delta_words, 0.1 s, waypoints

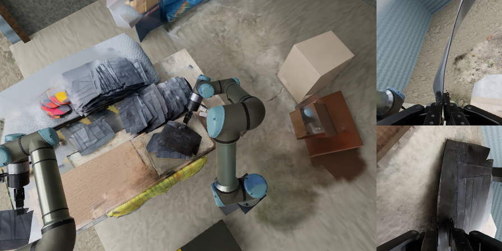R -26 1317 614, -38 64 -67, -18 -76 -62, 15. L -701 1053 100, -5 54 -84, -59 66 46, 5. Camera 1372, 0 91 42, 100 0 0

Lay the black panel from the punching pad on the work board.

R down 1 tipaway 1 close 14 L right 0 tipaway 0 close 5
